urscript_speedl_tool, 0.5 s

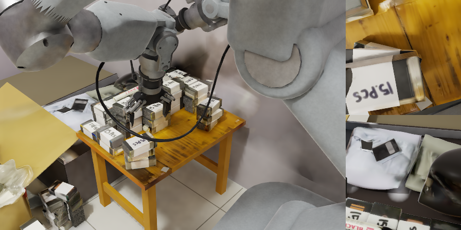R -85 424 1112, -71 57 42, 52 2 85, 100. L -71 557 817, -10 98 16, 87 1 50, 100. Camera 679, 0 55 84, 100 0 0

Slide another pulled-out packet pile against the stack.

speedl(in_tool([0.000, 0.000, 0.000, 0.00, 0.00, 0.00]), a=5) # right
rq_move(0) # right
speedl(in_tool([-0.026, -0.050, 0.010, -0.03, 0.00, 0.08]), a=5) # left
rq_move(1) # left
